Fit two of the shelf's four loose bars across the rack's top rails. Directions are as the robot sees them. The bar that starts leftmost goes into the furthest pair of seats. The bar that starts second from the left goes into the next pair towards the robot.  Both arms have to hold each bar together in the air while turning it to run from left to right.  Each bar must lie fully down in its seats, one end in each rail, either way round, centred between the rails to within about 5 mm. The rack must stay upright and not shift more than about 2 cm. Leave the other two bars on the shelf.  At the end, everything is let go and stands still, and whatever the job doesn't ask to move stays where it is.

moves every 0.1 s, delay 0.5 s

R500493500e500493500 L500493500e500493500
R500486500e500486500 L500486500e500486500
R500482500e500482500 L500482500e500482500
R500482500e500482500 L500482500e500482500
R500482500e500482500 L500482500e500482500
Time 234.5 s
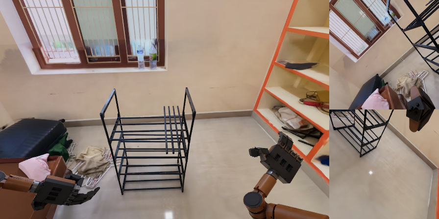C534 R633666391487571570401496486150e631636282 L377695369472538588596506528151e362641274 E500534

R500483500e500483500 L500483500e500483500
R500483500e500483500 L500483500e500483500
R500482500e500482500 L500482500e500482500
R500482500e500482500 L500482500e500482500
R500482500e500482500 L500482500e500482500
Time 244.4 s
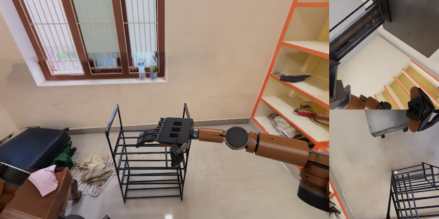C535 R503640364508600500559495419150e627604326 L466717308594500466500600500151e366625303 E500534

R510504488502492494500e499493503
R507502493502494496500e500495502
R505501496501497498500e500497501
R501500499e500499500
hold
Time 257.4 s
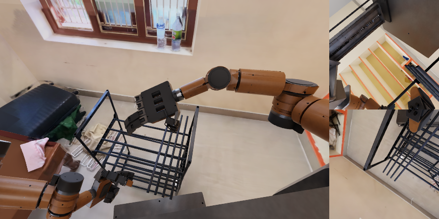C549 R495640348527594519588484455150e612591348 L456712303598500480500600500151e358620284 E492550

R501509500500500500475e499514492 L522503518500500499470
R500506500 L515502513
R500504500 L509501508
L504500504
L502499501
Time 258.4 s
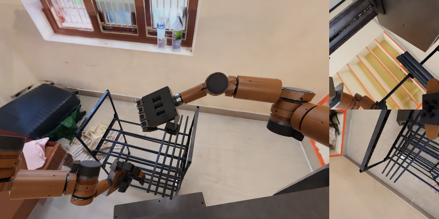C549 R496647349528594520588483455045e612597344 L471715315598499480501600500040e372620287 E492550

L506500499
L512500497
L518500495
L520499494
L519499495
L516500496
L513500497
L509499498
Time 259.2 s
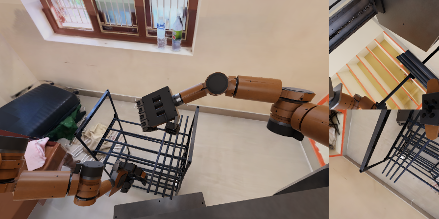C549 R496647349528594520588483455045e612597344 L475715315598499480501600500040e375621286 E492550

L506499498
L503500499
hold
hold
hold
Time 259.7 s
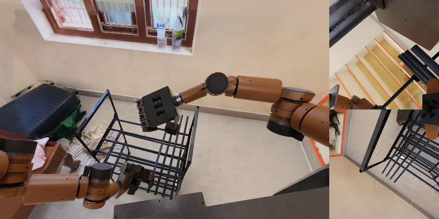C549 R496647349528594520588483455045e612597344 L483715313598499480501600500040e383621283 E492550

L498501501500500500496
L496502502
L497501501500500500495
hold
hold
hold
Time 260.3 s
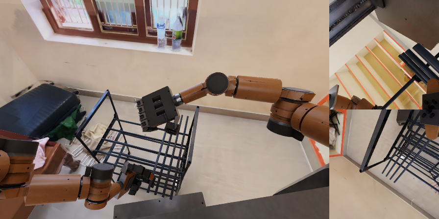C549 R496647349528594520588483455045e612597344 L484715312598499480501600500038e384621283 E492550

hold
L500500500500500500480
L500500500500500500480
hold
hold
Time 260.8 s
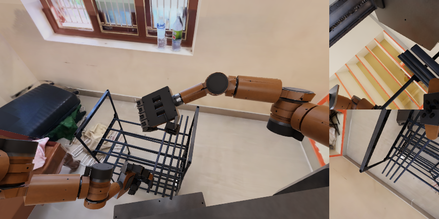C549 R496647349528594520588483455045e612597344 L483715313598499480501600500030e384621283 E492550

hold
hold
hold
hold
hold
hold
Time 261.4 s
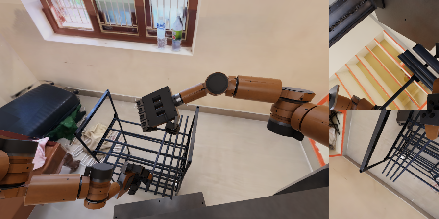C549 R496647349528594520588483455045e612597344 L483715313598499480501600500010e384621283 E492550

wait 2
L500498500502500500500
L500497500503500500500
L500496498505501500500
L499494498507501500500
L494492489508501504500
L489490482508502508500
L487490478507502509500
L486490477507502510500
L486490476507502511500
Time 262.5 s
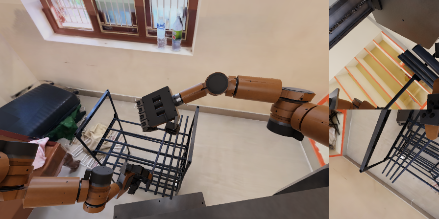C549 R496647349528594520588483455045e612597344 L483714313598500479501600507010e383622281 E492550

L486490477507502510500e496506485
L486489476507501510500e497507482
L484490476507500510500
L484489476508501510500
L483488477508501510500
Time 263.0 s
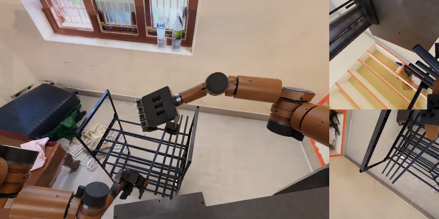C549 R496647349528594520588483455045e612597344 L476709303595520478485596522010e380624277 E492550

L483488477508500509500
L484488477509500509500
L485489478509500508500e501505474
L485489480508500507500e499505472
L487491483506500507500
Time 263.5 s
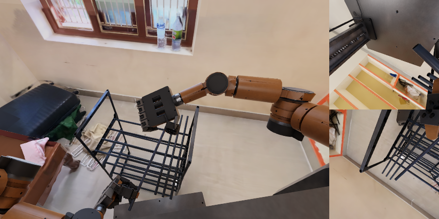C549 R496647349528594520588483455045e612597344 L467703291588543481466587537010e380627269 E492550

L491492487506500505500
L494494491504499503500
L496497494502499502500e496501484
L498498497e495501488
L498501498
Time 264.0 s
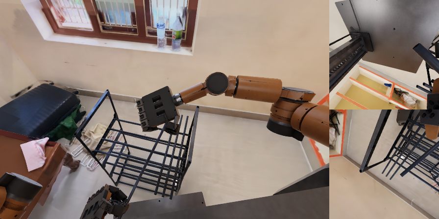C549 R496647349528594520588483455045e612597344 L458697280580559489453573550010e382630258 E492550

L500500500
hold
hold
R500504501
R500508502
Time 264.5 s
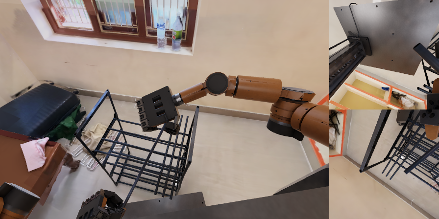C549 R496647348528594520588483455045e612597344 L455695276577563494449568553010e382630251 E492550

R497514505499502500500
R494519508498503501500
R493522508498503501500
R492524507497503500500
R497523505498502500500
R503522502499502501500
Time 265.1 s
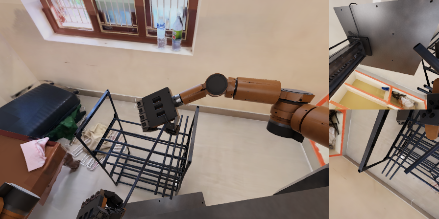C549 R495649350528594520588483455045e611599343 L455695276577563494449568553010e382630251 E492550

R505519501
R504514500
R503510501
R502507500
R501503500
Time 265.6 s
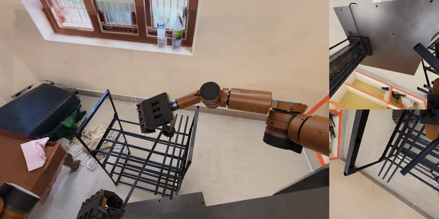C549 R493661354528595516586483451045e607605337 L455695276577563494449568553010e382630251 E492550

hold
hold
hold
R499497500500500500491
R497495500500500500491
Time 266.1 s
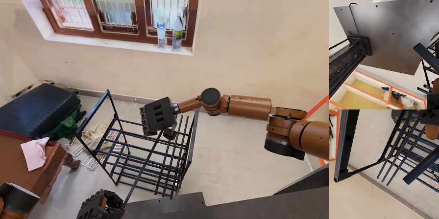C549 R495667354528595515585483451045e608609333 L455695276577563494449568553010e382630251 E492550

R498496500500500500495
Le497500496
Le497500496
hold
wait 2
R500500500500500500480
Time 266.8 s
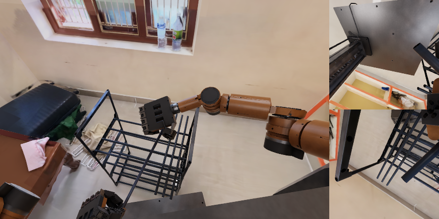C549 R494666354528595515585483450031e608609334 L455695276577563494449568553010e382630251 E492550

R500500500500500500480
hold
hold
hold
R503498503 L501499505500501500500
R506497507501501500500 L502498509501502500500
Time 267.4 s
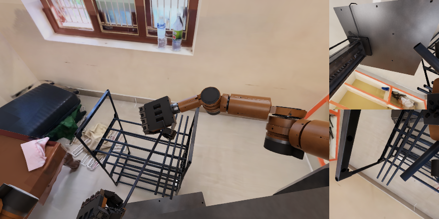C549 R494666354528595515585483450011e608609334 L455695276577563494449568553010e381630250 E492550

R511493513502502501500 L503495518502503501500
R515490517502503501500 L505493524502503502500
R521486524503505501500 L506490534503504502500e491498520
R524483528504506502500 L507488541503506502500e488497526
R526482530504506503500 L506487545503506503500
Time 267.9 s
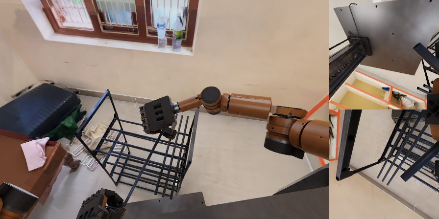C549 R495666355528595515585483450010e609609334 L456695278577563493450568554010e380630252 E492550

R527482531504506503500 L506486547503507503500
R527483531504507502500 L505486549503508503500
R526483529504508502500 L504486548504507504500
R525483528504508503500 L504485548504507504500
R525484528504507503500 L503485549503508504500
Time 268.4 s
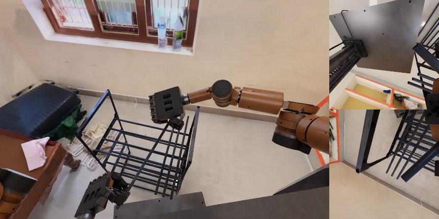C549 R505659367526595518581489443010e620607338 L459690294573567489452563561010e377629264 E492550

R523485526504508503500 L501485549503508504500
R523485525504509503500 L500485550503509505500
R522487523504508503500 L499485549503509505500
R520488522504508504500 L498483550504508505500
R518489519504509504500 L496484550504509506500
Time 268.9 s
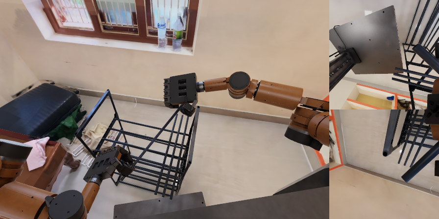C549 R519649383524595522573497431010e633604339 L462683319566573482458556571010e372621284 E492550

R517490517504510504500 L495484549504510506500
R515491515505510504500 L492484548504510506500
R513493513505510504500 L491484548504509506500
R511495510505510504500 L489483548505510506500
R508496508505510504500 L488483546505510505500
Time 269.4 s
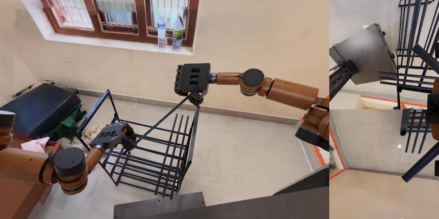C549 R530642396521594525560508421010e644603337 L462676345554580475466548581010e365607302 E492550

R507500504504510504500 L486485543505510505500
R502501500504510505500 L485486541505511506500
R498503496504510506500 L484486538505510506500
R496504494504510506500 L484487536505510506500
R493506491504510505500 L483488533506510506500
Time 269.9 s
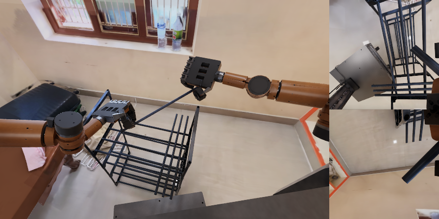C549 R537637403518594530542520411011e651598337 L457668370539588472478539590010e359590313 E492550

R491506490505511506500 L483488531506510505500e494499499
R488508487505510506500 L482489528505510505500e494504497
R485510485505510506500 L482489526505510505500
R483511484505510506500 L482490523506510506500
R481511482505509505500 L482491521506509506500
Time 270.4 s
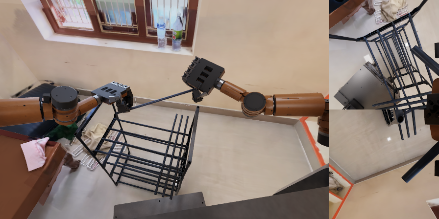C549 R538637403516592535521532408010e648602334 L450662390523594474494528596010e356580318 E492550

R481511482505509505500 L483492518505508504500
R481511483504508505500 L485493515504507503500
R483509485504507504500 L488494512504506503500
R486508487503505503500 L491494509503505502500
R489506490502504502500 L494496506502504501500
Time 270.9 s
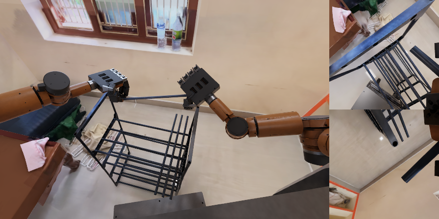C549 R531642397513590542498543410011e633615326 L440656404508598481512518598010e354584316 E492550

R492504493502503501500 L496497504502503501500
R495502496 L498498502
R498500499
hold
hold
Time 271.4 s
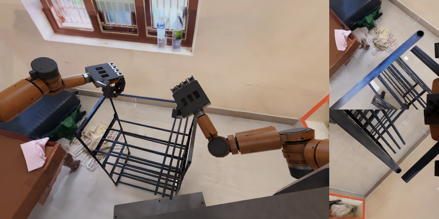C549 R523647389513587547482549415010e616621318 L433653411499599489524511597010e358590315 E492550

hold
R500503500 L500502499
R500506500 L500504499
R501509499500499501500 L501507498499499501500
R501512499 L501509497
R501513500 L501509498
R500513500501500501500 L500509499501500501500
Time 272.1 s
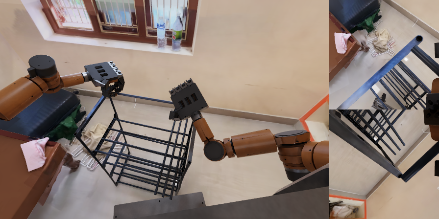C549 R521648388513587548480550416010e612622316 L432653412498600490525510596010e359590315 E492550

R500511500 L501508500
R500509499 L501508500
R500507499 L501505499
R500504500 L500502499
hold
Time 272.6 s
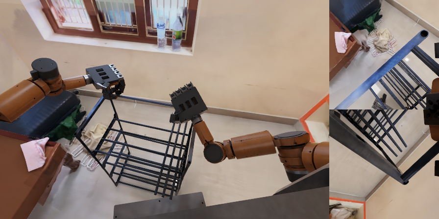C550 R519654386512587548479550416011e609623312 L430658410496599490525510596010e357592314 E492550

hold
hold
hold
R500500500500500501524 L501500500500500501524
R500500500500500501524 L501500500500500501524
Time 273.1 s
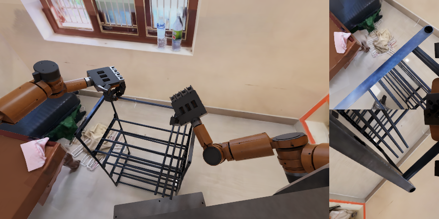C550 R519658386511587549479550416010e607624311 L430660410496599491525510596010e359594314 E492550

R500500500500500500507 L500500500500500500507
hold
hold
hold
hold
R499496495 L500493499
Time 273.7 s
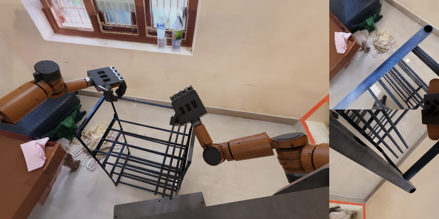C550 R519658386511587549479550416034e607624311 L430660409495599491525510596033e359594314 E492550

R498492490 L499487497
R497482487 L498478499
R497473485 L498469502
R495477486498499503500 L479473492496499501500
R493484489496498505500 L459480480491498501500
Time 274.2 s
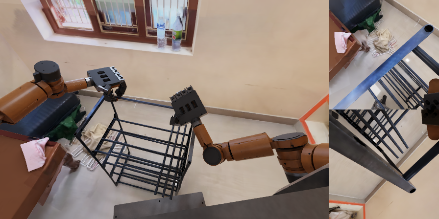C550 R519658385511587549479550416033e607624310 L430660409496599490525511596032e358593314 E492550

R493491492495497505500 L447489474489497502500
R494495493495497506500 L442494470488496501500
R494498493495497506500 L440498466487496501500
R493500493495496505500 L441499465486495500500
R493500494495495504500 L445501464486495500500
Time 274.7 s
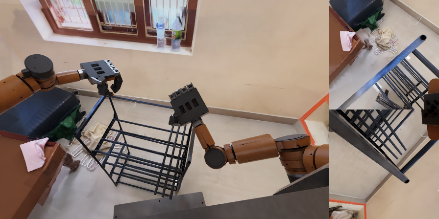C550 R517648378508588547479548415033e609625310 L425648405497599484524516596032e345583314 E492550

R493500494494495504500 L444503462486495500500
R493500493494494504506 L447505461485494499505e473487476
R493500493494493504506 L448507458484493499505
R493501493493493503505 L451510456484493498500
R493501492492492502500 L454511455483492498500
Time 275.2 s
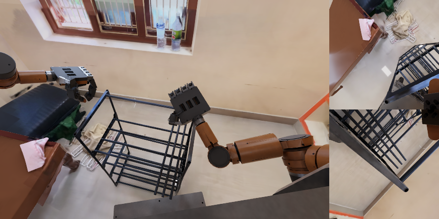C550 R512646374495592539481537409033e612625310 L395645387498591459517541590032e321568306 E492550

R493500493493491501500 L461514456483491498500
R493499494493490500500 L467516457484490497500
R493499493493489499500 L476518457484489497500
R494499493493488499500 L483520457484489497500
R494500495493488498500 L493522459486489496500
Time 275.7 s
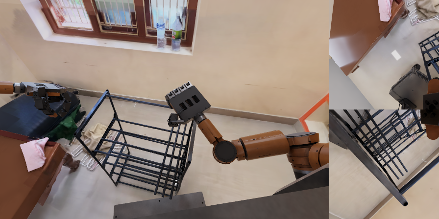C550 R508647370485596525491524403043e618624313 L367649364507575434508566575037e308560294 E492550

R494499495494487496500 L501524460486487496500
R495498495495486495500 L511526461486486496500
R496499496496486495500 L519527464488487496500
R496499497497486494500 L530528467489486495500
R496499497497485493500 L539529469490485495500
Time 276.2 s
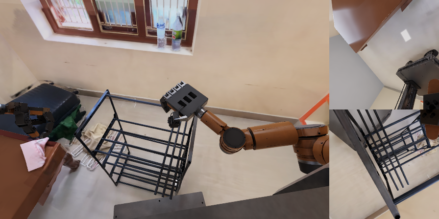C550 R503647365482598507512509401043e625620319 L354658341526550418500585552037e303557286 E492550

R496498497498485493500 L548530472490485496500
R497498499500486493500 L553529476491485496500
R497499498501486492500 L558528481493486496500
R498499499501487493500 L560527484493486496500
R498498499502488494500 L562525487494487496500
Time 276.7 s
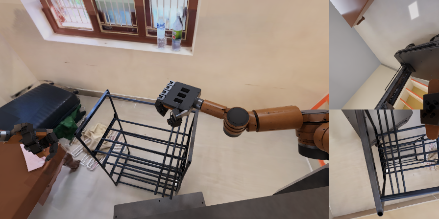C550 R500647361493600494540497408043e629611329 L365673323552528420497595531037e302561284 E492550

R498498499503489494500 L562525489495488497500
R498499499503489493500 L564523492496488497500
R499499500503489494500 L565522494496488497500
R499498500503490495500 L564521495496489498500
R498498499503490495500 L564521497496489498500
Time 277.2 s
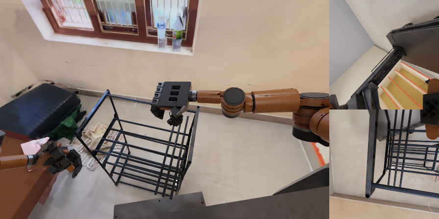C549 R501646361509599494563490423043e630600342 L398688313576513436496599516037e312577287 E492550

R499499499504490495500 L565520499497489497500
R499499499504491496500 L564519500497490498500
R499499500504491496500 L564519501497490498500e559534488
R499499499504492496500 L565518502497490498500
R499499499504493497500e490500499 L557515502498492499500
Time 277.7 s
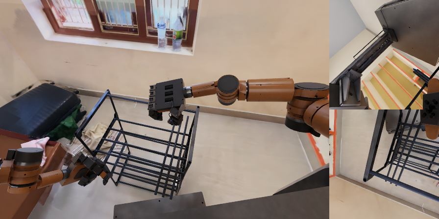C549 R501646360521598503577486437043e624594347 L431700311589506454498600508037e329603285 E492550

R499499500503494498500e491503498 L549513502498493498500
R499499500502496498500 L535510502498495499500
R500499500502497498500 L527506501499496499500
L513503501
Re499504498 L503501499
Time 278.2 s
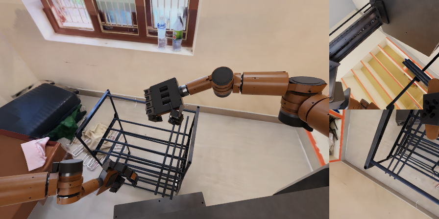C549 R501646360527595514585483450043e618590349 L465711312596501472499600503037e358623278 E492550

Re499505498
hold
hold
hold
hold
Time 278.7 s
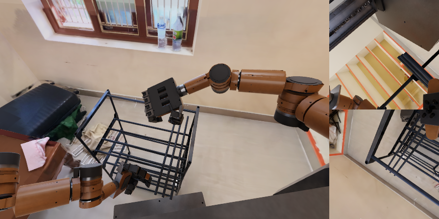C549 R501646360529594519587482455043e616590349 L479715313598499479501600501037e376627273 E492550

hold
hold
hold
L504500500
L507499499
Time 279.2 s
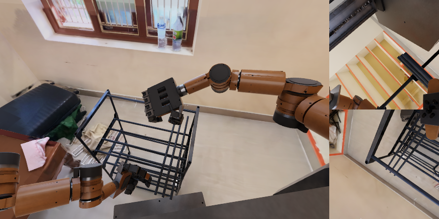C549 R501646360529594519587483455043e615591348 L479715313598499480501600501037e376627273 E492550

L513498497
L518498496
L521497495
L520498496
L517499497
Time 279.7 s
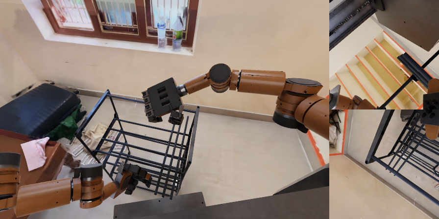C549 R501646360529594519587483455043e615591348 L480715313598499480501600501037e377627273 E492550

L514499497
L509499498
L506499499
L503500499
hold
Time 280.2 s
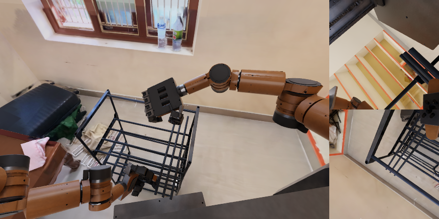C549 R501646360529594519587483455043e615591348 L489715311598499480501600501037e385626271 E492550

hold
hold
L500501501
L500503501
L500502500500500500494
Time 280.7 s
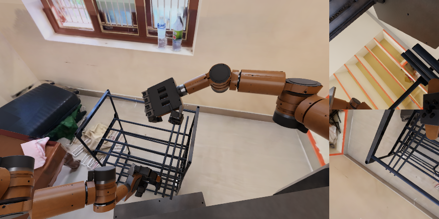C549 R501646360529594519587483455043e615591348 L493715310598499480501600501037e390626270 E492550

L500501500500500500494
hold
hold
hold
L500500500500500500480
L500500500500500500480
